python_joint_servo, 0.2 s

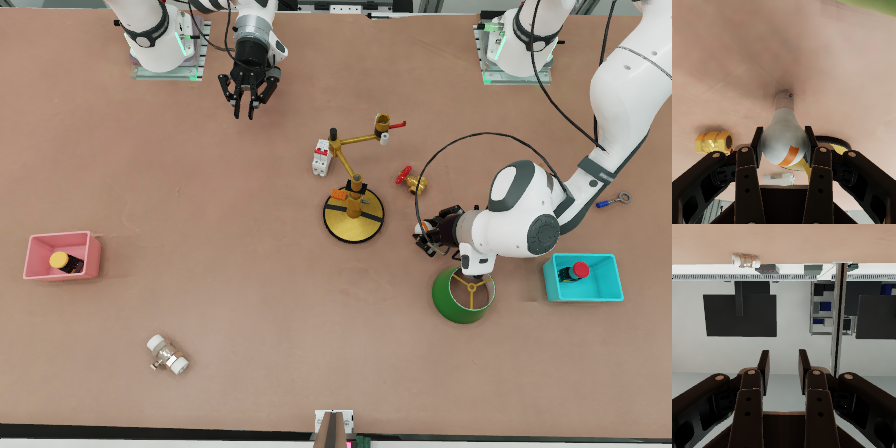R joints 45 7 34 -157 -98 93 -18, 328 -215 212, 99 -6 -12, 6 100 0, 29. L joints 16 50 -42 -98 3 128 -72, 551 210 56, -31 -39 -87, 79 -62 0, 45. Camera 889 6 1027, -34 -1 -94, -1 100 0
right.servo_j([0.780, 0.128, 0.585, -2.748, -1.705, 1.624, -0.316])
right.gripper.move(0.029)
left.servo_j([0.284, 0.877, -0.729, -1.710, 0.048, 2.231, -1.256])
left.gripper.move(0.045)

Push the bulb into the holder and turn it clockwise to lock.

left.servo_j([0.310, 0.842, -0.761, -1.723, 0.037, 2.201, -1.260])
left.gripper.move(0.005)
